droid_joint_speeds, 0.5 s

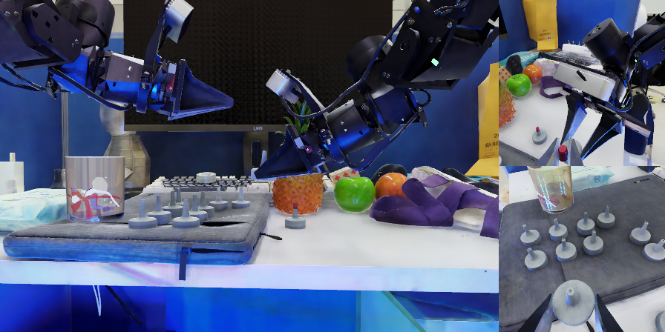R joints 18 114 69 6 -44 -29, 439 -40 92, 32 83 -46, 93 -38 -2, 32. L joints -19 109 67 25 54 13, 427 16 182, 28 -95 -16, -96 -29 5, 8. Camera -25 -14 116, 100 -1 -3, -1 -100 0

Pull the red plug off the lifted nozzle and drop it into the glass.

[0.22, 0.31, 0.20, 0.29, 0.61, 0.43, 1.00, 0.51, -0.08, 0.11, -0.68, 0.07, 0.46, 1.00]
